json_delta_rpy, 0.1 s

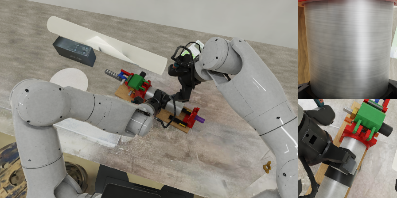R 450 -41 313, 8 44 -90, 97 16 16, 88. L 467 2 104, 67 -22 -71, 68 -20 71, 68. Camera 105 -29 965, 38 9 -92, 23 -97 0

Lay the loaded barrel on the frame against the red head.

{"right": {"grip": 0.99}, "left": {"grip": 0.30}}
